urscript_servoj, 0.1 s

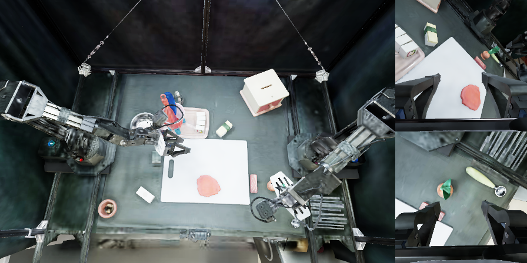R joints 42 -8 28 4 83 13, -174 -297 143, 11 -22 -97, -88 -48 1, 67. L joints -5 -13 56 -32 -19 -16, -3 69 153, 7 -89 -45, -70 -37 61, 66. Camera -269 27 967, 37 -1 -93, 2 -100 1
servoj([0.7343, -0.1416, 0.4931, 0.0643, 1.4423, 0.2316]) # right
rq_move(0) # right
servoj([-0.0865, -0.2300, 0.9859, -0.5630, -0.3304, -0.2861]) # left
rq_move(3) # left

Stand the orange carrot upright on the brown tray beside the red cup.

servoj([0.7330, -0.1963, 0.5441, -0.0225, 1.4492, -0.0530]) # right
